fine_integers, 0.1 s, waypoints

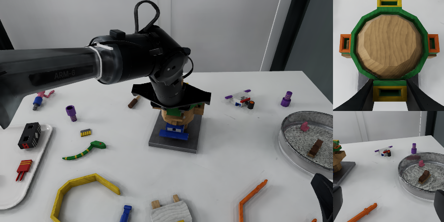R 176 -293 172, 97 1 -25, -3 -99 -13, 100. L 419 -37 130, 49 -12 -86, -22 -98 1, 34. Camera -2 -21 470, 76 1 -65, 0 -100 -1
17629,-29253,17220,-24122,1575,-18658,9960,41876,-3695,13048,29517,-3228,7998,3382

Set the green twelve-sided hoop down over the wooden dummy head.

17631,-29254,17230,-24121,1572,-18664,9960,41893,-3715,12047,29550,-3230,7857,0
